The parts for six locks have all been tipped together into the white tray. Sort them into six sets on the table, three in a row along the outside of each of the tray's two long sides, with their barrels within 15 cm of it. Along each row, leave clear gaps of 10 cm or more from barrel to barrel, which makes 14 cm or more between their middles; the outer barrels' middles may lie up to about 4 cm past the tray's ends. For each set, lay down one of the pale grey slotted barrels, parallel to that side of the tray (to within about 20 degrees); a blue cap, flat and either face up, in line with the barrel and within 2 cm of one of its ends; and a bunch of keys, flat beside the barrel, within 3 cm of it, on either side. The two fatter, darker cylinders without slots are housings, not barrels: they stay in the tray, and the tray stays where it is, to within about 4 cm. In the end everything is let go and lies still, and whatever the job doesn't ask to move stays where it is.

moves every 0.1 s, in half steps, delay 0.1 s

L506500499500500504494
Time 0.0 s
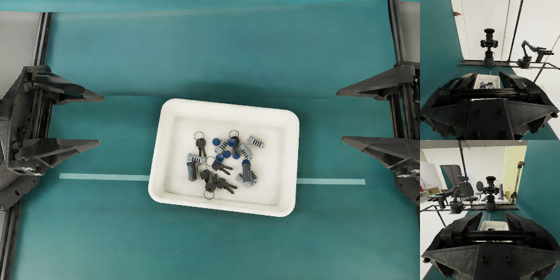C573 R542621296400494502502501600061 L457626297600501500500496400061

L510500499501500506494
L536502500500500520488
L560498499500500532488
L588512498502502552488
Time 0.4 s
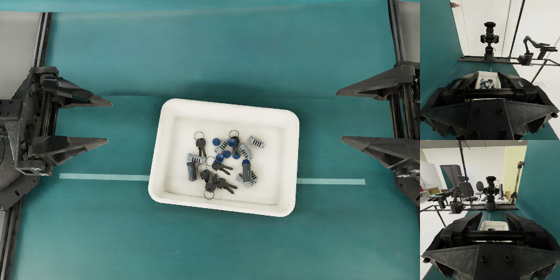C573 R542621296400494502502501600061 L460629297599511500501496400049

L607522500501502564488
L611538501500500572490
L609544501501500574495
L599556503503500574500
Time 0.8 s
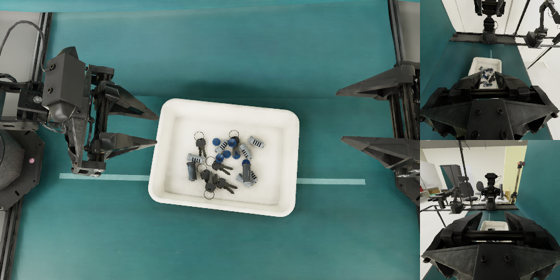C573 R542621296400494502502501600061 L478637296586551499501496400034

L589564504503500574500
L575570503501500574500
L567572502501500574500
L551574504500500572500
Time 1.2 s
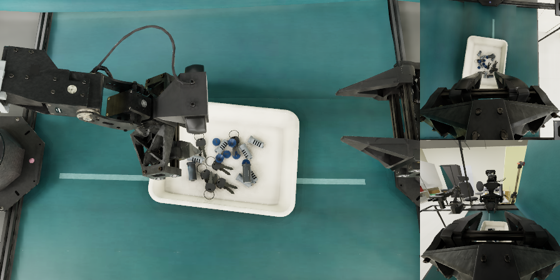C573 R542621296400494502502501600061 L492653297550587500502498400033

L541576503500500570500
L527564505501502558500
L517552504502502548500
L512538503501500528500
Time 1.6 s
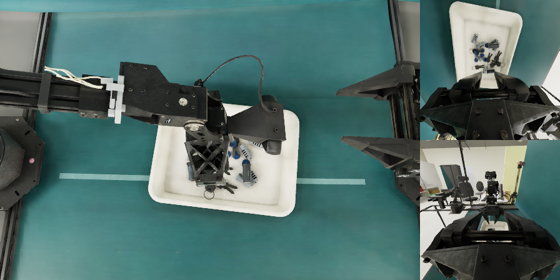C573 R542621296400494502502501600061 L498671297508600500502499400033

L508532503499500512500
L508526503
L508522503
L504514504
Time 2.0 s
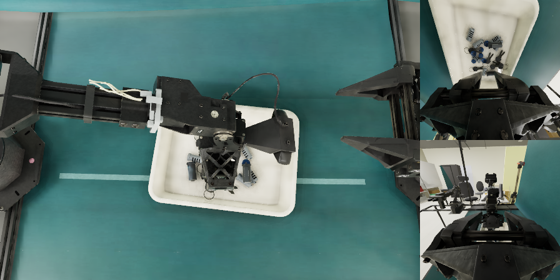C573 R542621296400494502502501600061 L499681297496600500502500400033

L502508504
L502492502
L502484504
L502478504
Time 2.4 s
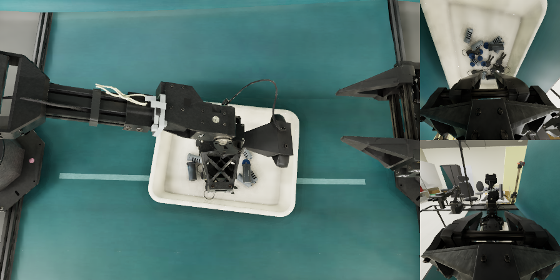C573 R542621296400494502502501600061 L499685297496600499502500400033

L502478502
L502478504
L502478504
L502478504
L502480502
L502480502
L502486502
L500492502
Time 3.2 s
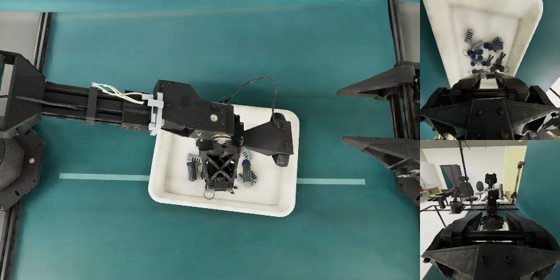C573 R542621296400494502502501600061 L499683297498600499502499400033

hold
hold
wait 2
L499502508500512500500
L500502514500524500500
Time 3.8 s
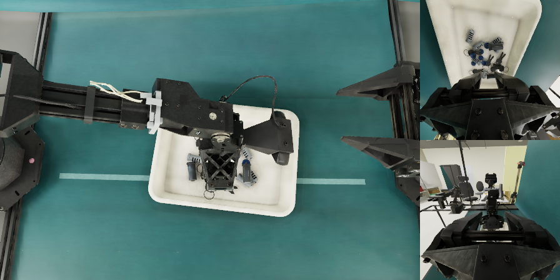C573 R542621296400494502502501600061 L499683297498600499499499400033

L497504529500550500500
L497506541500570500500
L498508549502578500500
L498508551500580500500
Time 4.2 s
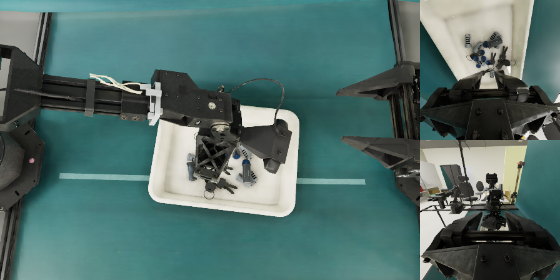C573 R542621296400494502502501600061 L499684302498600499466499406033

L499512540500566500500
L498518532500552500500
L498536516500530500500
L496552504500512500500
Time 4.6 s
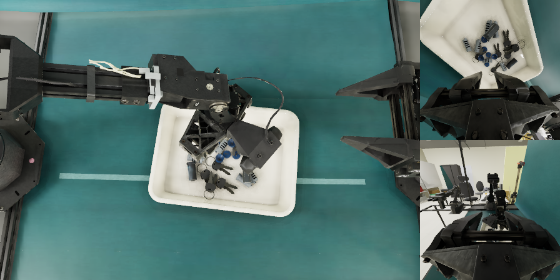C573 R542621296400494502502501600061 L498685310499600500432499427033

L498564498
L498570496
L498564496
L496556496
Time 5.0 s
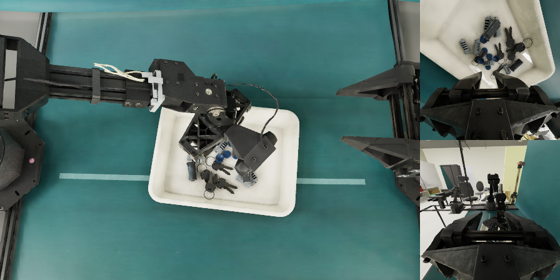C573 R542621296400494502502501600061 L499692310500600500429500429033

L496546496
L496540496
L496532496
L495524495
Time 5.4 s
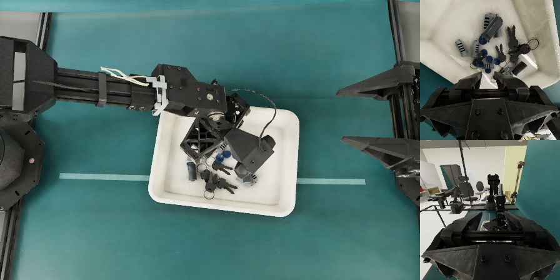C573 R542621296400494502502501600061 L499696310501600500429501429033

L494522497
L494522497
L494522497498500504494
L496520496498500504494
L496516496498500504488
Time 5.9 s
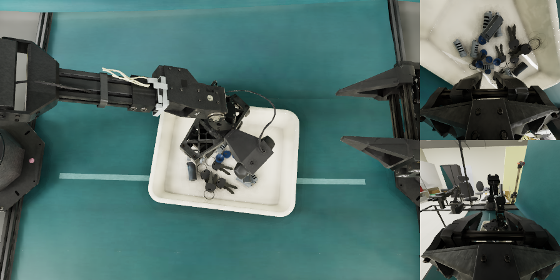C573 R542621296400494502502501600061 L498698310500600500429500429029

L498510498500500502488
L500504498500500502488
L500502496500500500490
L500502498500500500490
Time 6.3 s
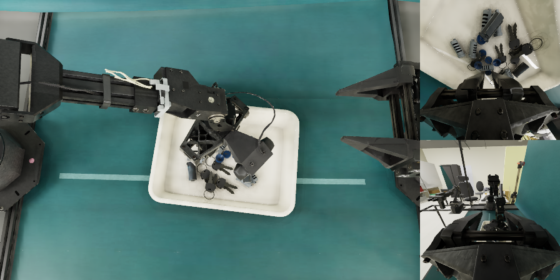C573 R542621296400494502502501600061 L498699310499600500429499429018

L500502500500500500494
L500502500500500500494
R496502500500500496494 L500476498500500500494
R492506501499500494494 L500452496500498500504
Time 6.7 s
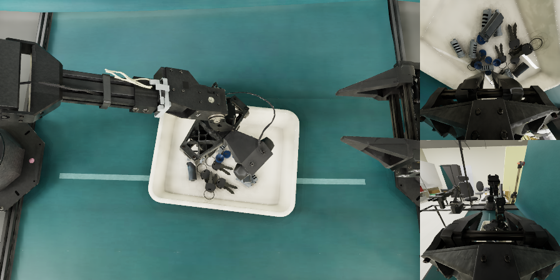C573 R542621296400494502502501600060 L498699310498600500429499429018

R471522507499502478488 L495412458498484496500
R451530514498506464488 L499372420497470490500
R432548522496508446488 L495386368494458485500
R423564527494510432488 L487420334494448483500
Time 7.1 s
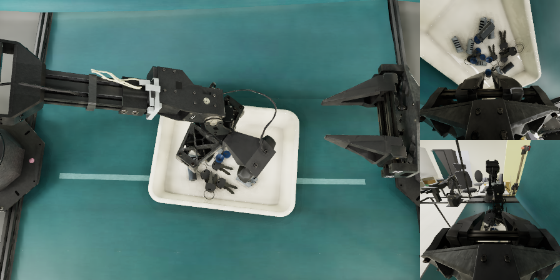C573 R535629297402517504504500600043 L495686300498600498444498417018

R425578533491512425488 L479454321494444481500
R433584534487514423488 L475474322494444481500
R447588532481518422491 L478482348496452482500
R457588531479522424495 L483486371498458484500
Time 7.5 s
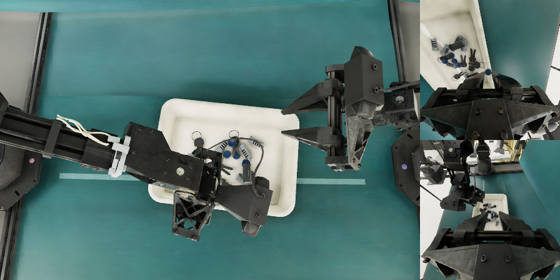C573 R525645302419558508511502599028 L492683273507600497474499403018

R471586532477524424500 L491500425501476488500
R479582529479526424500 L498514466499492492500
R491578527479526426500 L504528498
R499572524481526428500 L504538504
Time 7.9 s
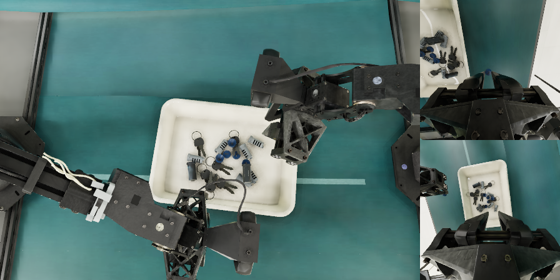C573 R521663306459591507527505596025 L490685259512599498488500401018

R505558522485524439500 L503534506
R506548517488522449500 L503524506
R501538512493516471500 L503512506
R497538506496510486500 L503504506
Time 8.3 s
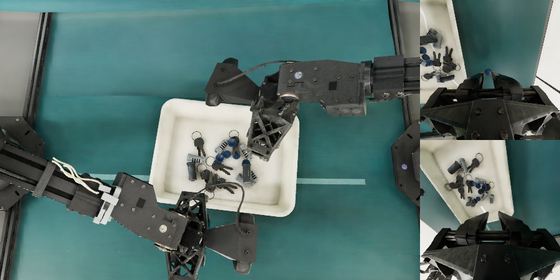C573 R523677309498600502540499591025 L490690259512599498488500401018

R495534505498506498500 L503500506
R493532505 L503498506
R496524504 L503498506
R498516504 L503498506
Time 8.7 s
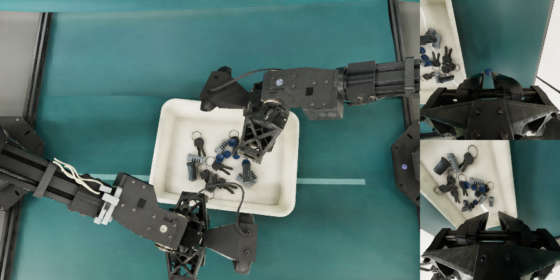C573 R522687310503600500543499590025 L490691259513599498488500401018

R500504504 L502498504
R498494504 L502498504
R500490504
R500486502
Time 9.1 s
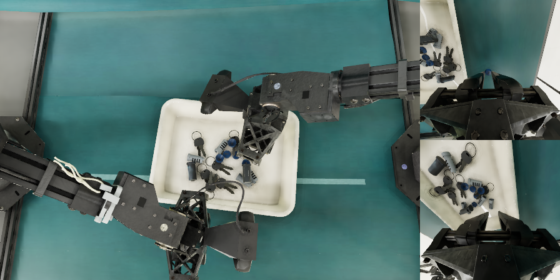C573 R522689310503600500543499590025 L490691259513599499488500401018

R500486502
R498488504
R498488502
R498488502
R500488500
R498490500
R500496500
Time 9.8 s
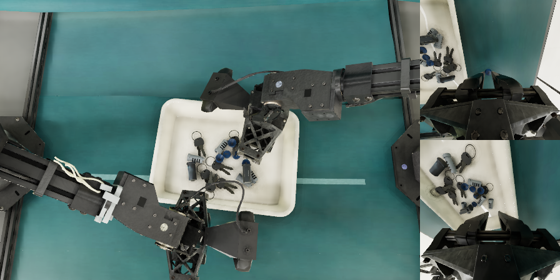C573 R522688310502600500543499590025 L490691259513599499488500401018

hold
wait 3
R494504499500502500500 L500512498501500508500
R492508497500504500500 L498522498502500516500
R487518495500506500500 L500534496503500522500
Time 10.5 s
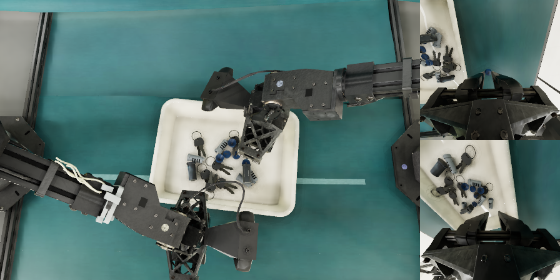C573 R522687310502600500545499589025 L489693259509600499489500401018

R481528494 L502536496503500524500
R485540494 L502530496502500516500
R489546493 L504522496501500506500
R491546493 L505512495
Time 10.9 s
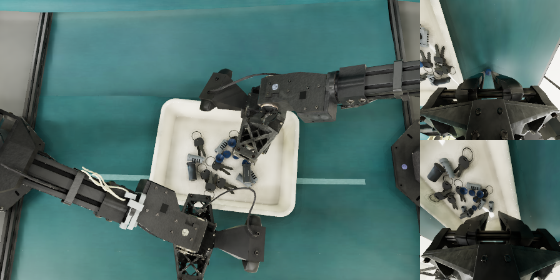C573 R520692310501600500548499588025 L489698259498600501489501401018

R497546492 L505504495
R501538492 L504500496
R503530492 L505500495
R503522492 L505500495
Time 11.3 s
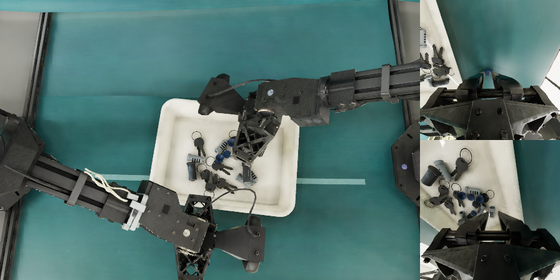C573 R520696310500600500548500588025 L489699259498600501489501401018

R503518492 L505500495
R503516492 L504500496
R503514492 L502498498
R503512492500500496494 L502500498498500500514
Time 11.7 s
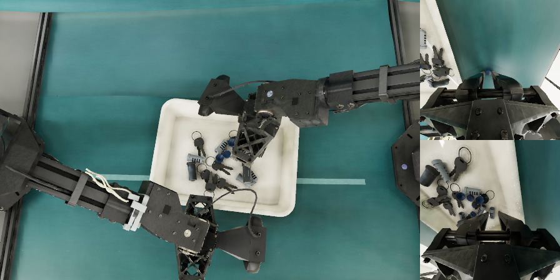C573 R520697310500600500548500588025 L489699259498600501489501401018

R503512492500500496494 L500500498500502500508
R501508494500498498488
R504506498500498498489
R502502498500500500491
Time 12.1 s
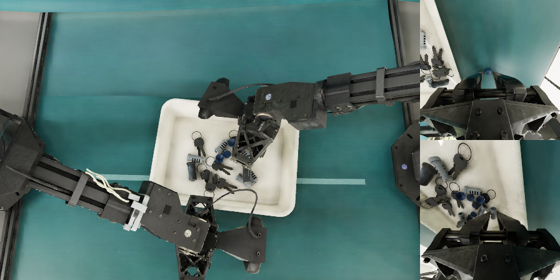C573 R520698309501600500548499588014 L489699259498600501489501401026

R502502500500500500492
R502502500500500500495
R502502500500500500495
R502476502500498500504 L500476500
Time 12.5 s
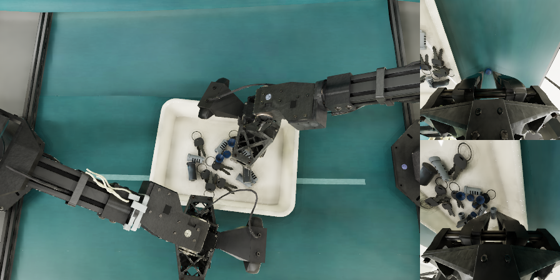C573 R520698309501600500548499588014 L489699259498600501489501401026

R504450504 L500452502
R536412536500486500500 L500414538498526500500
R563380571500474504500 L502380572498552496500
R597402609501468506500 L507388626498580496510
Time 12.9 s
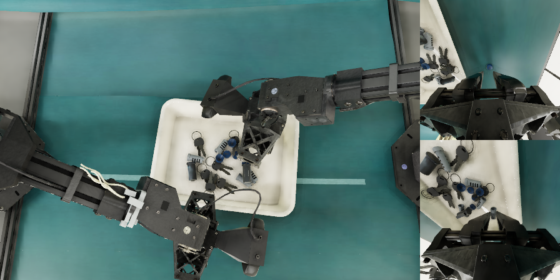C573 R526688313503600499538499593014 L489689264497600501471500404026

R617438623500466504500 L504408659498598496510
R616474617502468502500 L498448675500606500506
R607492606502470502500 L493476678500606500500
R568510567500480502500 L490496654500596502500
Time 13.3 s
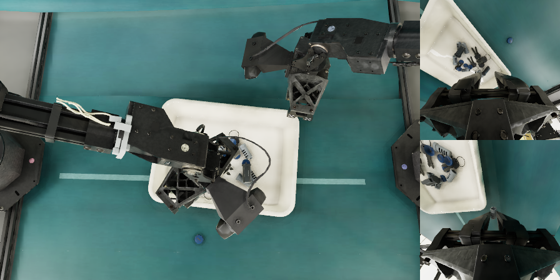C573 R543682331503600499518500598014 L491679289498600500421499438035

R532524534500494504500 L491500632500580500500
R509534509 L493512575498546500500
R502540504 L492526531498518500500
R502536504 L490540501
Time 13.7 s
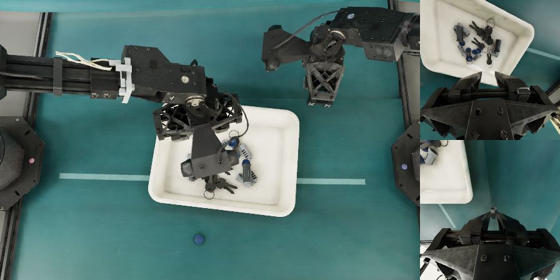C573 R550687337501600500511500599014 L491679310500600501402500479035

R500526504 L491548495
R500516502 L491544495
R502506504 L491536495
R502504504 L491524493
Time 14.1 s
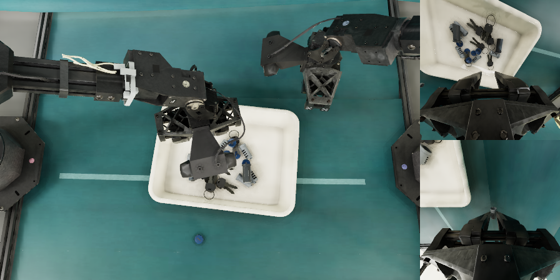C573 R549690337501600500511500599014 L491684310500600501402500480035

R502502504 L489516495
R502502504 L489514493
R502502504 L489512495
L489512493
L489512495
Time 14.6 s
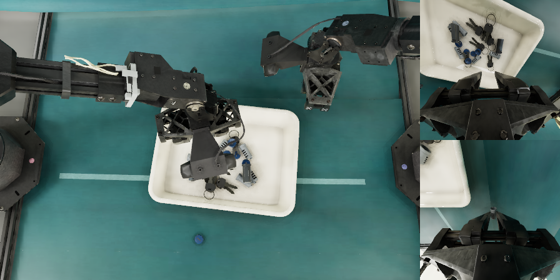C573 R549690337501600500512500599014 L491686310500600501402500480035

L492508497
L496504498
L498502498
hold
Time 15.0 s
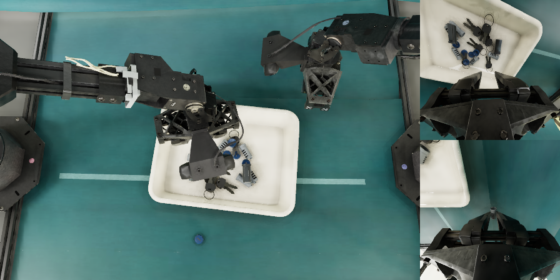C573 R550690337501600499512500599014 L490687310499600500402499479035

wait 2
R500510500 L498514500500496500500
R498522500 L496528500500492500500
R498532500 L496542500500488500500
R500536500 L498548502500488500500
R502530500 L498544502500492500500
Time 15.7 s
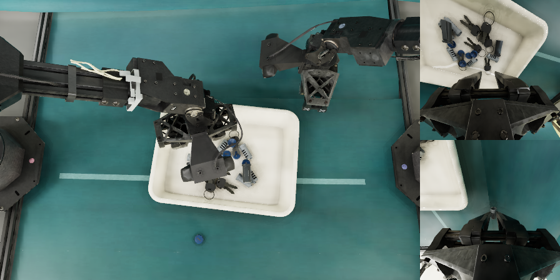C573 R549694338501600500512500599014 L489692310498600500403498475035

R502524500 L500538500
R504516498 L502528502
R502508498 L502520502
R502502498 L500510500
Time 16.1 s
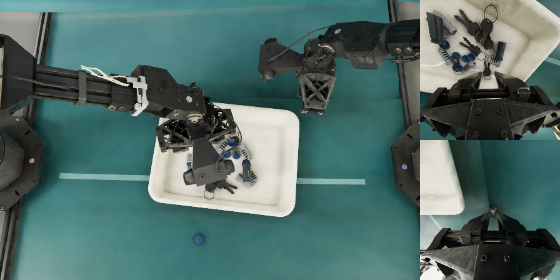C573 R549697338501600500512500599014 L489699310498600500404498474035

hold
R502502498500502498514 L500502500500498498494
R502502498500502498507 L502498502500498498494
L500498500500498500488
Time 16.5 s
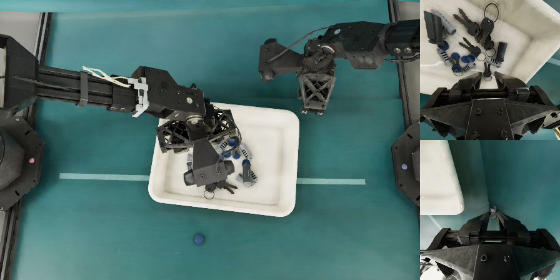C573 R549698338501600499512500599020 L489699310498600500404498473032

L498500498500498502488
L498500498500500502488
L500500498500500500488
L502500498500500500494
